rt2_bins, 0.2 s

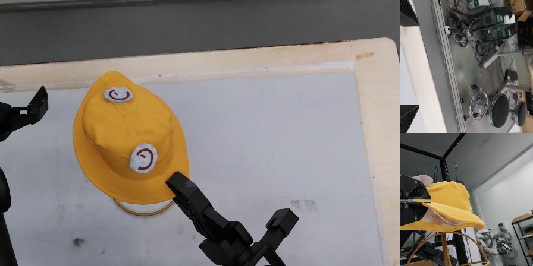R 333 39 283, 75 57 35, 9 44 -89, 6. L 575 328 161, 76 -22 -61, -28 -96 1, 108. Camera 153 11 1203, 27 -2 -96, -7 -100 0

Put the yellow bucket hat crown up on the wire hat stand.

0 128 129 125 132 128 129 255 128 128 128 128 128 128 0
